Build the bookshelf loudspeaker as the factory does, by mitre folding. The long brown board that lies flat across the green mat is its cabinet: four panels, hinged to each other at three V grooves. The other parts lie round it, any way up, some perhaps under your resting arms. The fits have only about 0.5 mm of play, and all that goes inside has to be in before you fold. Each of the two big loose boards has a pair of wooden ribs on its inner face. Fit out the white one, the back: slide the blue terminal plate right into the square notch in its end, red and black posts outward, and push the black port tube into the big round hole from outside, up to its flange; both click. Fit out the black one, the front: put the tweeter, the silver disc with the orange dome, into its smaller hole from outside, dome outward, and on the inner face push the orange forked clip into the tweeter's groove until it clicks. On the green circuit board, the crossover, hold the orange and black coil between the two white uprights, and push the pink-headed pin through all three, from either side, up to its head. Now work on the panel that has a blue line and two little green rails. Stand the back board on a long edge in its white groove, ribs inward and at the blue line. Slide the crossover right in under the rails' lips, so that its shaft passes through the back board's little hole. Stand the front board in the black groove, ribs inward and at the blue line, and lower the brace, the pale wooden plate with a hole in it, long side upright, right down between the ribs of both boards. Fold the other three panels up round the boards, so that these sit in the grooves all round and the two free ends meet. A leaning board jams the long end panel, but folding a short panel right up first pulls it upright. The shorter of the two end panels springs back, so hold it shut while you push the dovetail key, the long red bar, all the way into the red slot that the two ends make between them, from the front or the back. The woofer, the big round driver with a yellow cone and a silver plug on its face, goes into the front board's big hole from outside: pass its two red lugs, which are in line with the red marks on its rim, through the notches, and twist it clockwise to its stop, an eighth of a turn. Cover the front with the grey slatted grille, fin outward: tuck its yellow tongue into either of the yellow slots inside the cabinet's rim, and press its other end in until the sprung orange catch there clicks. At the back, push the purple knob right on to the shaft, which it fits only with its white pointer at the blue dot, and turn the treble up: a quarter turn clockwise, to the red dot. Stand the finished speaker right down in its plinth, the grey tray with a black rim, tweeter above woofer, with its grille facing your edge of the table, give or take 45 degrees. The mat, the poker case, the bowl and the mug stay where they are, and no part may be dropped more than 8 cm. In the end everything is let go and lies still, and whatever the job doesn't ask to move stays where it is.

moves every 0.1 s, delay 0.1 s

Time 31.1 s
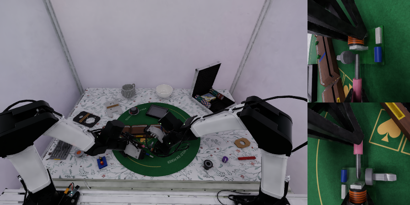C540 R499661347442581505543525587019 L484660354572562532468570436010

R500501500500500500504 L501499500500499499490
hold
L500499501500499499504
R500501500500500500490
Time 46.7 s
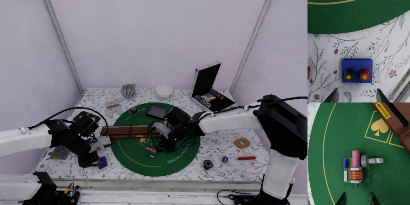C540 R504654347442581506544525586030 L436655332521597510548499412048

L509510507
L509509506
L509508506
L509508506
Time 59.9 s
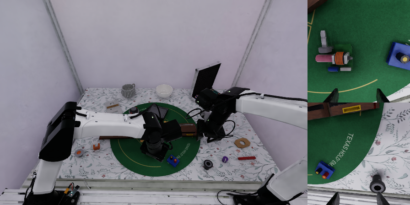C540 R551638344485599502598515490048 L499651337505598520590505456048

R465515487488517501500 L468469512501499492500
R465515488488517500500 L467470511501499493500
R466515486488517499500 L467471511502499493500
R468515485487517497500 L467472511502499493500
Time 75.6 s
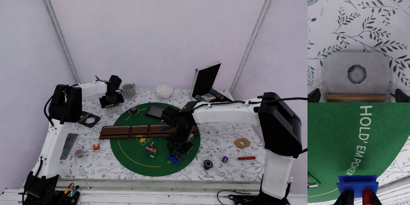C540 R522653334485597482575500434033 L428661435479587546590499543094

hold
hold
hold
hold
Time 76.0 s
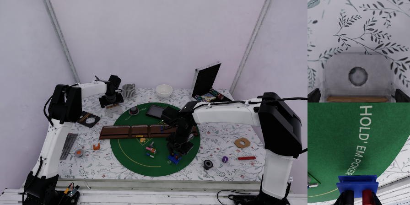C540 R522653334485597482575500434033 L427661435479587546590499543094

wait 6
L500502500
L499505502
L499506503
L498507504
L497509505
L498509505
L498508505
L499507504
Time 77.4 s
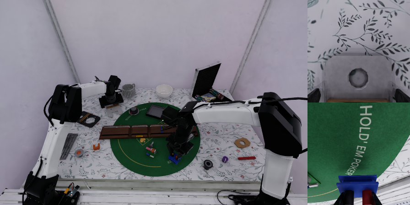C540 R522653334485597482575500434033 L427662435480587545591499542094

L499505504
L499505503
L499505503
L499505503
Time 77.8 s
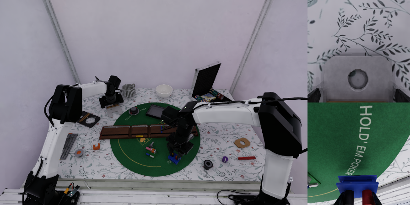C540 R522653334485597482575500434033 L427662436480587545591499542094

L499503502
hold
hold
L500500500500500500483
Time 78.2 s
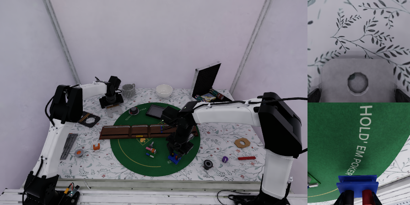C540 R522653334485597482575500434033 L427663436480587545591499542094

L501500500500500500483
L501500499500500500489
L500500499500500500489
L500500499500500500489
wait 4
R499496500500500504490 L500491500
R498493500500500508490 L500481500
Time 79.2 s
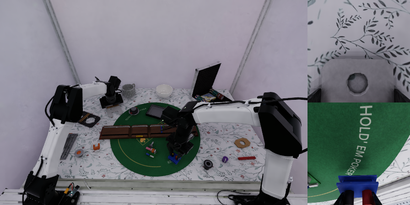C540 R522653334484597482575500434033 L427663436480587546591499542089

R497490499501500513490 L505470497501500498490
R495483500502500517490 L510460495503500497490
R491473500504499523490 L520458486507499492490
R487468501505498527490 L530453479512499487490
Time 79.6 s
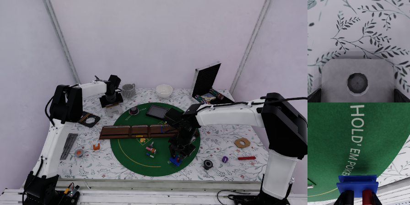C540 R523653332476595481575505434033 L427661436480587545591499542089

R487472501504498523490 L529453481513498487490
R487472500505497524490 L539453484518499483490
R486472500505496526490 L544458487520498480490
R489476499504496522490 L535470487516498483490
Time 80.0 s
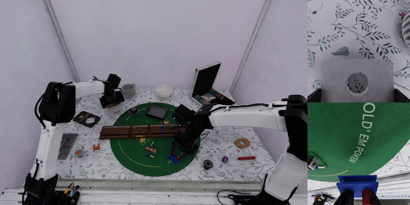C540 R522648331459590483573521435033 L434654427489585552590485542089

R487471500506496525490 L538468486517498480490
R485468501507495527490 L541463489519498478490
R488473499506495523490 L535465489516498480490
R487469500507494525490 L538461488517499478490
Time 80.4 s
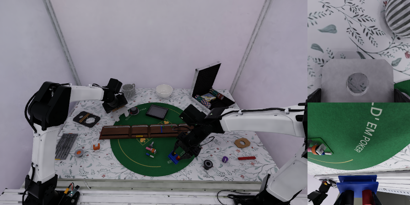C540 R521645330446583484570533436033 L442654421499581558587472541089

R485466501509493527490 L543459488518500475490
R488471500508494523490 L535465487515500479490
R488468500509493525490 L539464485514500477490
R486464500510492527490 L543461486515501475490
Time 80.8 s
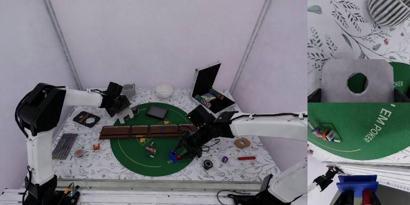C540 R520641329434573486565547440033 L450650415511575565582456537089

R488469500509493523490 L535465487513500478490
R489466499510492524490 L538463484513502476490
R488463499512491526490 L541461483513502473490
R490467499511492523490 L535464485512502477490
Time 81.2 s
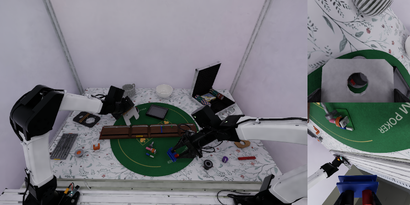C540 R519636329423562486559559445033 L459648410523567570574441533089

R491465498512491525490 L538462483511503475490
R490462498514490526490 L542459482512504473490
R492466498513491523490 L535462485510503476490
R492463497514490524490 L537461481510504474490
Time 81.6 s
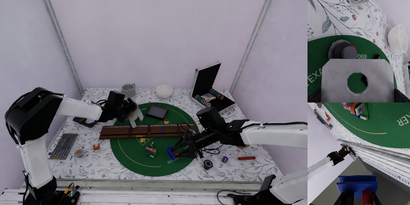C540 R518632327414549485550573453033 L469645403537558573562426527089

R491460497516489526490 L540458480510505472490
R493464497514490522490 L532462482509504476490
R494462496516489523490 L536459480509506474490
R494460495518488525490 L539457478508507472490
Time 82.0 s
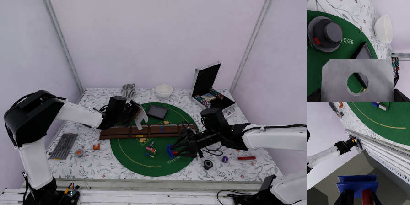C540 R517628327409538482542582460033 L476643398547550573551417523089

R496465495516490522490 L533459481508506475490
R497466500517489522490 L536459478507507474490
R496465505519489522490 L538458476507508472490
R497471506516490519490 L531463480506507476490
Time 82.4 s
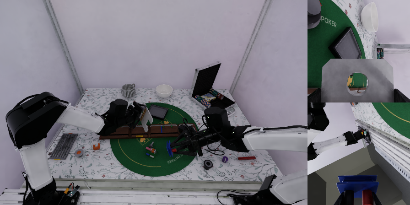C540 R516621327405524478529592473033 L485638392559536572535408518089

R498478512513492514490 L534465476504508475490
R498482517511494511490 L536468473503510474490
R498482516510495509490 L529475478502508478490
R497481519510496509490 L532479474501510477490
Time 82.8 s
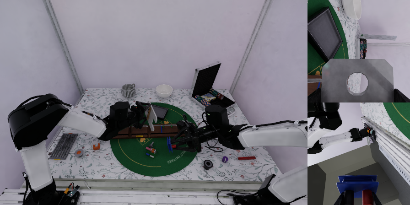C540 R516621330405519476525594477033 L493632387568524569520403514089

R497480518510496508490 L532479473500511477490
R497481517509496508490 L528479476501510479490
R497482512509497507490 L526478475501510480490
R498484505508496506490 L524477476501510481490
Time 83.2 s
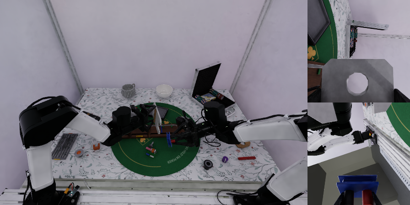C540 R516621336405518476523595479033 L501630381577512563505401514089

R498483502508497506490 L523478477501510481490
R498483502507497506490 L521480478500509483490
R497483503507497506490 L516481483501507486490
R497483503507497506490 L514479485501507488490
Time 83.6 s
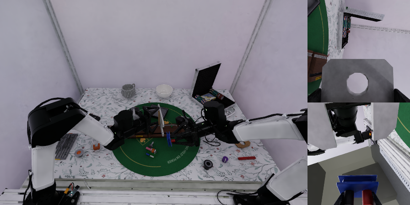C540 R516621335405517475523595480033 L506629377581505559496401515089

R498484503506498505490 L513479487501506488490
R499489503505499504490 L514480487501506489490
R500495501503500502490 L515482487501506489490
R500498500 L516481486501507489490
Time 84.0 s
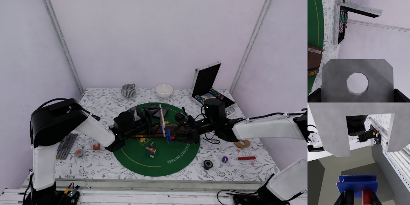C540 R515617336405514474519597485033 L508628375583502556491402516089

L516478487502507488490
L514477489502506489490
L512477490503505490490
L509478492503504491490
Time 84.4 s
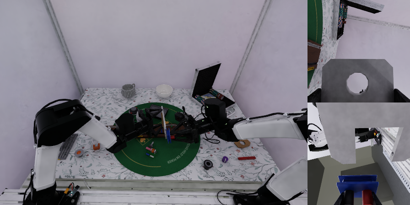C540 R515617336405514474518597486033 L510628373584499554488402518089

L508479493503504492490
L508480493503503492490
L508481493502503493490
L507483494502503494490
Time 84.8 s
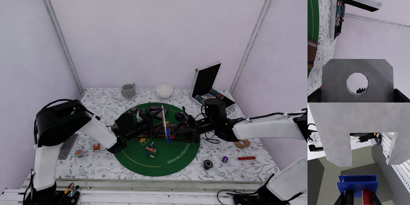C540 R515617336405514474518597486033 L511626373585496553485403517089

L505488496501502496490
L501494499
L500497500
hold
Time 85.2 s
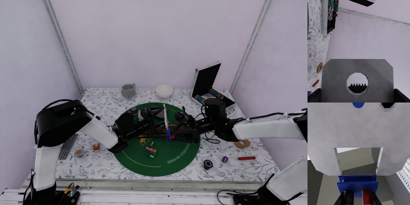C540 R515617336405514474518597486033 L512623371586492551481403516089

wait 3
R500502501
R499503502498501499490
R499504503498501499490
R498505503497501498490
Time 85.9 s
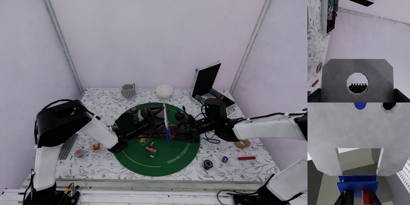C540 R515616337404514475518597487033 L512623371586492551481403516089

R499504503497501498490
R498504503497501499490
R499504503497501499490
R499504502497500499490
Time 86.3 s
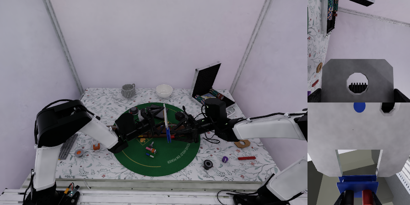C540 R515617337404515475518597486033 L512623371586492551481403516089

R499504502
R499504501
R498504501
R499503501
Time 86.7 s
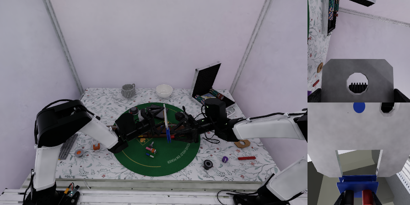C540 R515617337404515475519597485033 L513623371586492551482403516089

hold
hold
R499498500
R499498500
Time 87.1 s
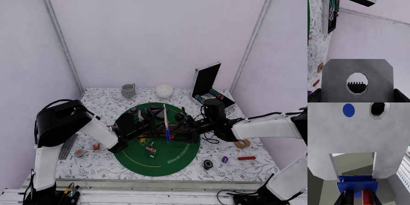C540 R515618337404515475519597483033 L513623371586493551482403517089

hold
hold
R500499502
R500499503500500501490
R500499504
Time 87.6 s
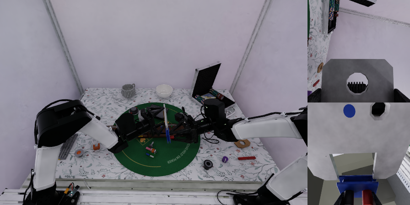C540 R515618337404515475519597483033 L513623371586493551482403517089

R500498505501499502490
R501498506
R501497507
R501496506
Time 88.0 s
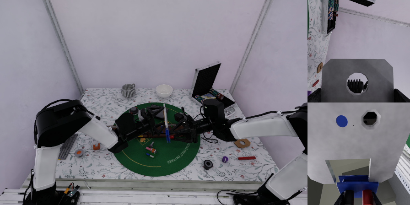C540 R515619339404514475519597483033 L512623371586492551481403516089

R501496506
R501497509
R501498512
R501498512
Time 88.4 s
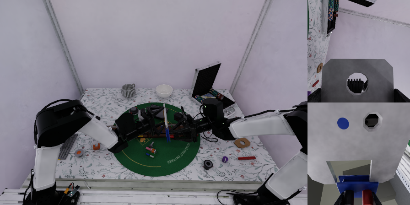C540 R515619339405513473519597483033 L512623372585492551481403516089

R501498514503502500490
R501499516503503500490
R500499516503503500490 L501501498
R501501518503504500490 L501501498
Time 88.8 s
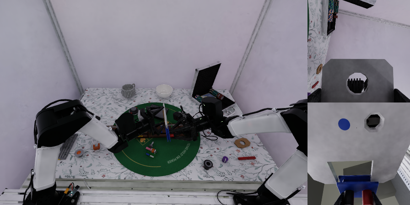C540 R515618340405512470518597482033 L512623372585492553481403516089

R500500500500500500490 L502500497
R500500500 L502501496
L502500496
L502500496
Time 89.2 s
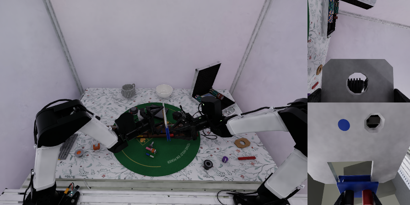C540 R515618340406512468518597482033 L512623372585492553481403516089

R500500501500501500490 L502500496
L502500497
R500500500 L502501497
L501500498
L501500498
L501500498
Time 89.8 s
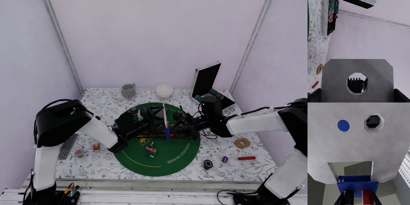C540 R515618340406512468518596481033 L512623372585492552481403516089

L501500498
L501501498
L501500498
hold
hold
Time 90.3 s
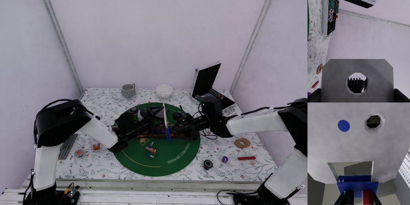C540 R515618340406511468518597481033 L512623372585492552481403516089

hold
hold
R500501504503503498490
R500501507505506496490
R500501509506507495490
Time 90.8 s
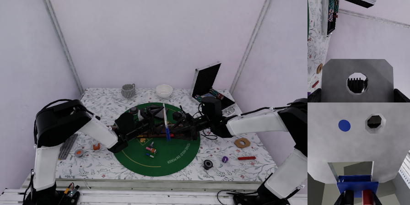C540 R515618339406512469518597483033 L512623372585492552481403516089

R499500512505508496490
R499500513503507497490
R499499514502506498490
R499498514502506498490
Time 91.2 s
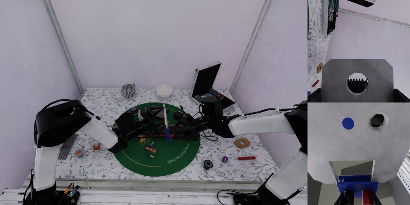C540 R515618339406514470519597485033 L512623372585492551481403516089

R499497514502506498490
R499496514502506498490
R499495514502505498490
R499495514502505498490
R499494514502505498490
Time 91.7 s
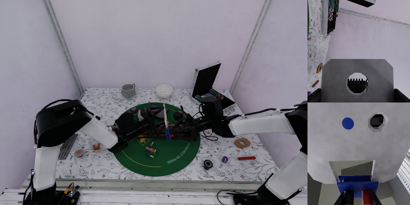C540 R515618339406515471520597484033 L512623372585492551481403516089

R499495515503505499490
R499497516503505499490
R499497516503505499490
R499498516503505499490
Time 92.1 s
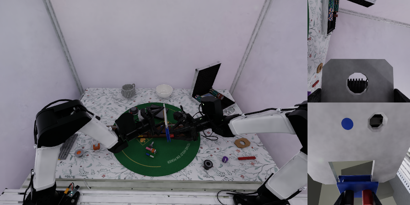C540 R515618339406515471520597484033 L512623372585492551481403516089

R499497513503504499490
R499496510502502499490
R499496509
R499495509
R499495510
R499496510
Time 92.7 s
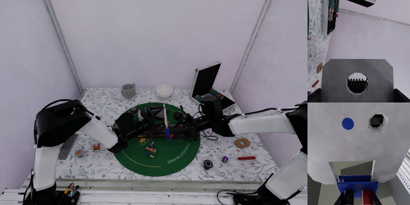C540 R515618339406516470521597485033 L512623372585492551481403516089

R499495509
R499495509
R499496509
R499496509502502501490
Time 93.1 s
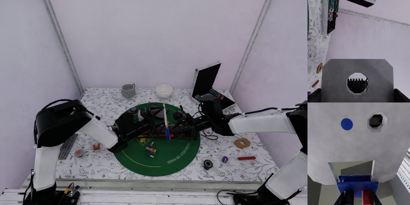C540 R515618339406516470522596484033 L512622372585492552481403516089

R499497508502502501490
R500497507502502501490 L500502499
R500498507502502501490 L501503499
R500498507502502501490 L501503499
